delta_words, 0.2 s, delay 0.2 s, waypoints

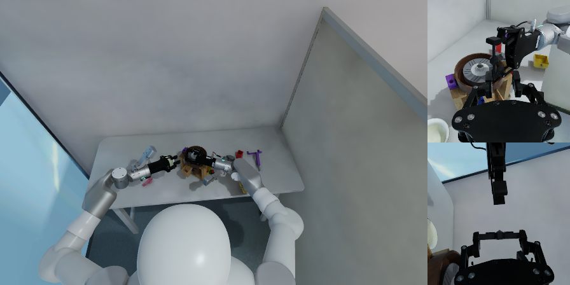R -112 904 646, -96 -13 26, 18 -97 15, 57. L -171 885 603, 84 18 51, 53 -8 -85, 26. Camera 1142, 1 78 63, 100 -1 0

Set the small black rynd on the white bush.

R left 11 up 6 near 18 tipnear 14 tipleft 19 close 39 L right 0 tipaway 0 open 1
